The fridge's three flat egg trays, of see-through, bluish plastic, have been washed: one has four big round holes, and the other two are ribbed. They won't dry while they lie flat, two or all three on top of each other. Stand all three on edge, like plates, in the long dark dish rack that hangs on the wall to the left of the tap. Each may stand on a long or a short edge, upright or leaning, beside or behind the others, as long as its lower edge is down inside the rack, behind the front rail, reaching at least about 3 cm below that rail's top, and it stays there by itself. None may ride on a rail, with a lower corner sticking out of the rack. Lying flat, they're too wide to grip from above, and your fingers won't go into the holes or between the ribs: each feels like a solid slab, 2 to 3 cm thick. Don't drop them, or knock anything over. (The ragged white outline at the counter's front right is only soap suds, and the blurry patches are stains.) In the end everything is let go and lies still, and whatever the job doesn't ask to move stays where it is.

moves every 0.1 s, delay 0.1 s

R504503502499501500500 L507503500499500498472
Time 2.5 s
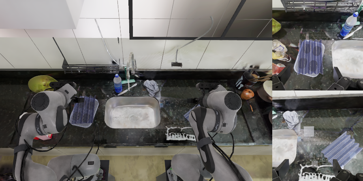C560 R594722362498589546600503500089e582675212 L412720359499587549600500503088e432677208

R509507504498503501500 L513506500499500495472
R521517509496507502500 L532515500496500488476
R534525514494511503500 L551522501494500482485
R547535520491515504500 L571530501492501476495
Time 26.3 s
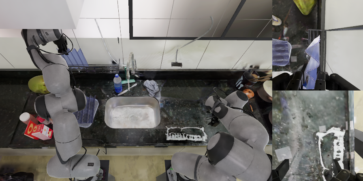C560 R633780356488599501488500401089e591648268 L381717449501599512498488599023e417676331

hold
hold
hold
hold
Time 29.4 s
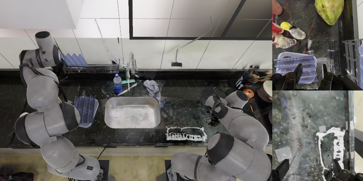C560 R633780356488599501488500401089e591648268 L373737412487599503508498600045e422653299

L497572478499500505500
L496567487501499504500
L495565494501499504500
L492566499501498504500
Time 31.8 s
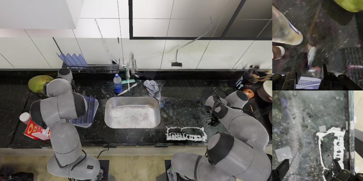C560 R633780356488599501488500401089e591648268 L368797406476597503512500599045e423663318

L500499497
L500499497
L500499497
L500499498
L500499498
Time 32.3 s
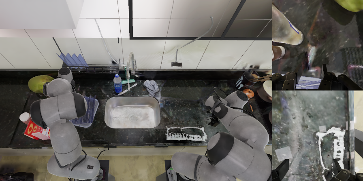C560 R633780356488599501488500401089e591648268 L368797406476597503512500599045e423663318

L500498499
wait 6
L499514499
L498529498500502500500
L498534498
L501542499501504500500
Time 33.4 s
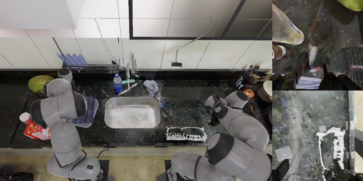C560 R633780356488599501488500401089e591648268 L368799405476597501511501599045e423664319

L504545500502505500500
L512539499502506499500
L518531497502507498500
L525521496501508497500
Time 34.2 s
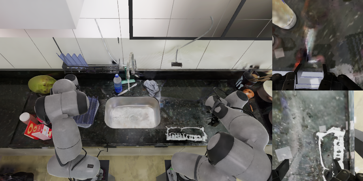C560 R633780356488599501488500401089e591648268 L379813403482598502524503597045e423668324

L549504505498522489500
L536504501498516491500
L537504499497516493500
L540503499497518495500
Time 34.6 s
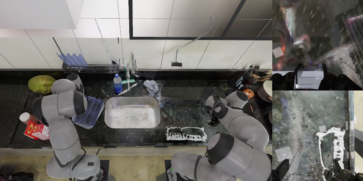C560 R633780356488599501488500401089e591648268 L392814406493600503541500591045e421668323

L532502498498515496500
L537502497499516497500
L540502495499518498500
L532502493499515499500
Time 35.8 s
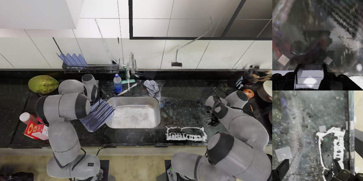C560 R633780356488599501488500401089e591648268 L423814403499600501577500563045e426665321

L523502484502515502500
L520502485502513501500
L517502487502511501500
L513502488503510501500
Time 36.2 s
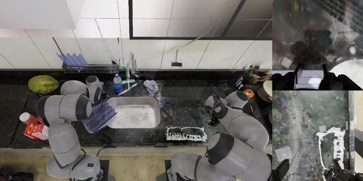C560 R633780356488599501488500401089e591648268 L430814400500600501584500554045e428664319

L511502489503509501500
L511502490503508501500
L510501490502508502500
L511501491502507502500
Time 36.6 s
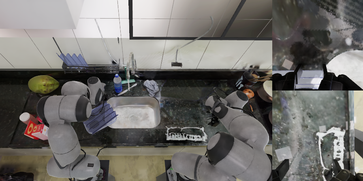C560 R633780356488599501488500401089e591648268 L433814398500600501587500548045e428663318

L510501491502507501500
L508502493502506501500
L505502494502504501500
L503502496503503501500
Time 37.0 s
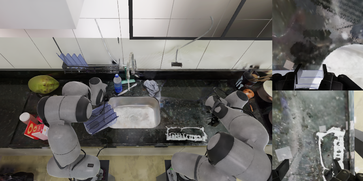C560 R633780356488599501488500401089e591648268 L435814397500600501589500545045e429663318

L502502496503503501500
L502502496503503501500
L502502496502503501500
L502501496502503501500
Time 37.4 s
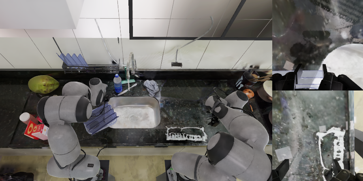C560 R633780356488599501488500401089e591648268 L435814397499600502590500544045e429663317

L501501496
L500501498
L499501499
L498502500
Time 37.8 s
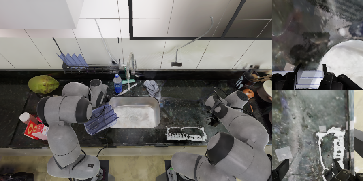C560 R633780356488599501488500401089e591648268 L436814396499600504591499542045e429662317

L498502500
L499501500
L499501500
hold
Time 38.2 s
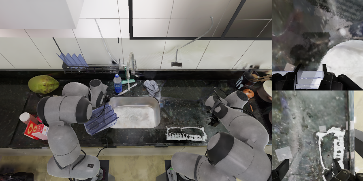C560 R633780356488599501488500401089e591648268 L436814396499600504591500542045e430662317

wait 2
L501500502
L501500503
L501500503
L500491505500499500540
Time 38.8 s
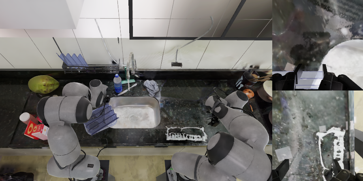C560 R633780356488599501488500401089e591648268 L436815395499600503591500542045e430662316

L500482507500499501540
L502467502498501504539
L505454495495503508530
L516449475492506516521
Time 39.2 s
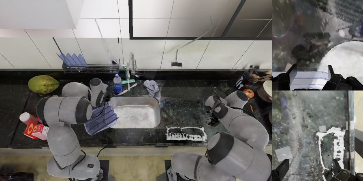C560 R633780356488599501488500401089e591648268 L436811396497600503591502541072e430661314

L526448458489509523512
L538457444489513529500
L545466438490515531500
L550478438494519532500
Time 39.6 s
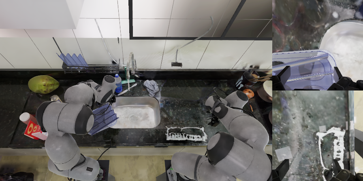C560 R633780356488599501488500401089e591648268 L445799385474596494592526529088e436656305

L552486440496522531500
L548494447496521531500
L544499453496519531500
L528510474496509533500
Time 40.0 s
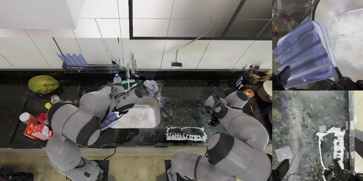C560 R633780356488599501488500401089e591648268 L462794367444583499583556506088e446656301

L515520493496501535500
L502530512496491537500
L494539522495485538500
L492542528495482538500
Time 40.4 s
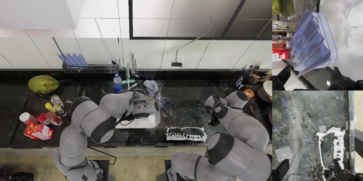C560 R633780356488599501488500401089e591648268 L466796361420560499560580502088e461667309

L493543530495481539500
L498535531495482538500
L505529531494483537500
L505521524494485529500
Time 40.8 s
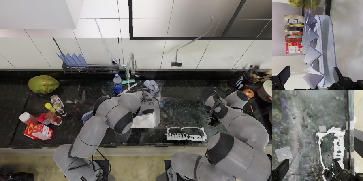C560 R633780356488599501488500401089e591648268 L459806369405525483524597505088e476696326

L505514520494486521500
L502507513495488511500
L494501503495490505500
L492499496495491501500
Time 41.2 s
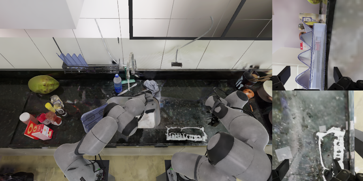C560 R633780356488599501488500401089e591648268 L457811374403501475500600505088e482721331

L492498491494492499500
L496499490494492498500
L498499489494493498500
L500499488494493498500
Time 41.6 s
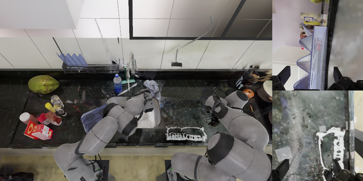C560 R633780356488599501488500401089e591648268 L454810376404500473498600505088e481723331

L500499488494493498500
L500499488494494498500
L500499488494494498500
L500499491495495498500
L500499495496496499500
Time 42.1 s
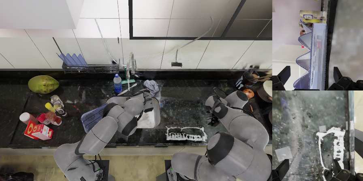C560 R633780356488599501488500401089e591648268 L454810374405500470499600502088e481723332

L501500497498497499500
L502500499
L503501500
L502501501
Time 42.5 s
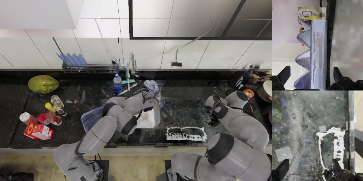C560 R633780356488599501488500401089e591648268 L454810372406500467500600500088e480723332

hold
hold
hold
hold
L498501500500501500460
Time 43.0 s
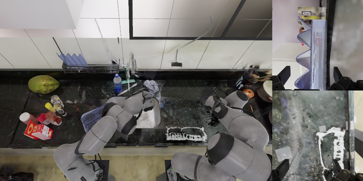C560 R633780356488599501488500401089e591648268 L455810373406500467500600500088e480723332

L496501499500501500460
L496501499500501500460
L496501499500501500460
L496501499500501500460
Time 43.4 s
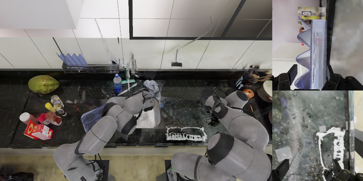C560 R633780356488599501488500401089e591648268 L455810373406500467500600500060e480723332

L496501499500501500460
L496495498500502500460
L496489498501502499460
L494473494501505496460
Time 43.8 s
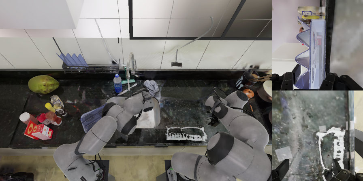C560 R633780356488599501488500401089e591648268 L454810372406499467500600499052e480722332

L492458491502508494490
L487440485504513490490
L481426481505517486490
L474414479506518481490
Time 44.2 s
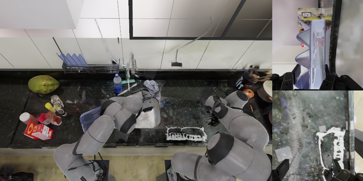C560 R633780356488599501488500401089e591648268 L453804370404506472506600499052e478708330

L468407477507517478490
L462404480508511474490
L458404484508507471490
L460405494508501467490
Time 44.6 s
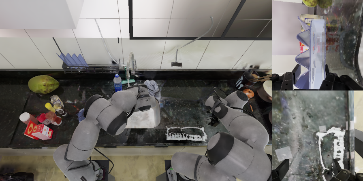C560 R633780356488599501488500401089e591648268 L450781366405527484527596505052e466675316

L463407500508498465490
L468411501508494463490
L473415502507492463490
L479420505508491464490
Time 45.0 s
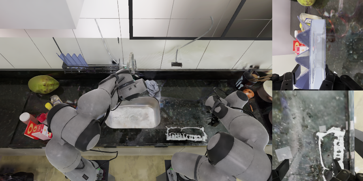C560 R633780356488599501488500401089e591648268 L440753368420557483555582515052e443653294

L484425509509491466490
L492433516511489469490
L498438524513486472490
L505446533516483476490
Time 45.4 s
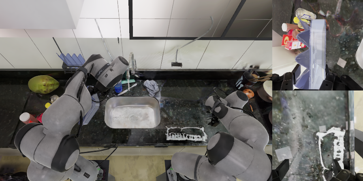C560 R633780356488599501488500401089e591648268 L434731370445582482575558531052e429648276

L510451541517480480490
L514456546519476483490
L516459549519474484490
L517460551520472485490
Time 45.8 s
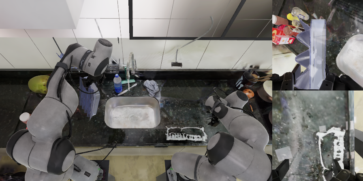C560 R633780356488599501488500401089e591648268 L435716379466593489576534555052e426648273

L516460554520471485490
L516460555520471486490
L515459555520470486490
L515459556520471486490
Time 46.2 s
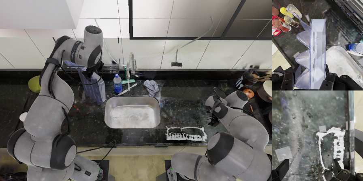C560 R633780356488599501488500401089e591648268 L438706391481598500560512579052e426648275

L514459556519471486490
L513462558518472488490
L512464560517473490490
L511471565514476493490
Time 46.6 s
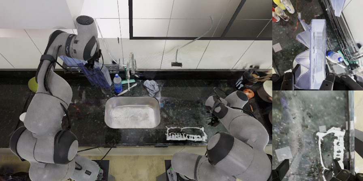C560 R633780356488599501488500401089e591648268 L441696404490598514536490593052e427648279

L510477569512478496490
L509483574509480499490
L508487578508482501490
L506490577507484503490
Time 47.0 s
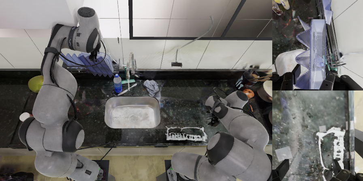C560 R633780356488599501488500401089e591648268 L442691420489597522516480597052e431650289

L504490574506485504490
L501489563504486505490
L500488554503488505490
L499487542503490505490
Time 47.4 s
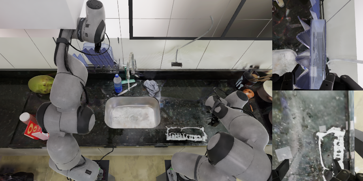C560 R633780356488599501488500401089e591648268 L444692437484596523504477597052e436657307

L499486533504493504490
L499486523504495503490
L498486515503496503490
L497487509503497502490
